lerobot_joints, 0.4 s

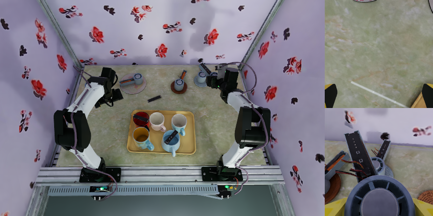R joints -4 98 62 6 -10 -4, 497 -306 172, 86 12 -50, 13 -99 -3, 58. L joints -8 98 79 -57 -13 -32, 365 285 136, 27 18 -95, 44 -90 -5, 93. Camera -168 2 960, 51 -1 -86, -1 -100 1
{"right_j1.pos": -3.7, "right_j2.pos": 98.4, "right_j3.pos": 62.2, "right_j4.pos": 6.0, "right_j5.pos": -10.4, "right_j6.pos": -4.4, "right_grip.pos": 63, "left_j1.pos": -8.3, "left_j2.pos": 97.6, "left_j3.pos": 78.6, "left_j4.pos": -56.8, "left_j5.pos": -12.8, "left_j6.pos": -32.2, "left_grip.pos": 99}

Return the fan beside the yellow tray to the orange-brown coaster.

{"right_j1.pos": -10.2, "right_j2.pos": 101.7, "right_j3.pos": 65.0, "right_j4.pos": 12.9, "right_j5.pos": -4.2, "right_j6.pos": -1.9, "right_grip.pos": 19, "left_j1.pos": -3.5, "left_j2.pos": 88.7, "left_j3.pos": 73.1, "left_j4.pos": -48.4, "left_j5.pos": -10.3, "left_j6.pos": -18.7, "left_grip.pos": 100}
